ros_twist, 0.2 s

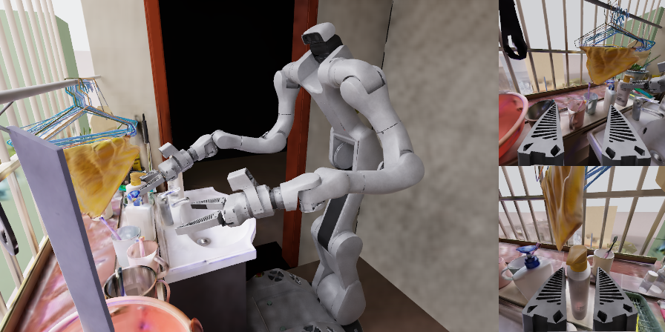R 722 -97 187, 89 27 -36, 29 -96 0, 75. L 575 268 238, 87 -41 -28, -43 -90 0, 119. Base. Camera 633 922 620, -32 -88 -34, -94 34 0

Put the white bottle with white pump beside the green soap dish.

right_twist: {linear: {x: -0.127, y: -0.068, z: 0.062}, angular: {x: 0.02, y: -0.01, z: -0.02}}
right_gripper: {position: 0.077}
left_twist: {linear: {x: 0.000, y: 0.000, z: 0.000}, angular: {x: 0.00, y: 0.00, z: 0.00}}
left_gripper: {position: 0.119}
cmd_vel: {linear: {x: 0.000, y: 0.000}, angular: {z: 0.00}}
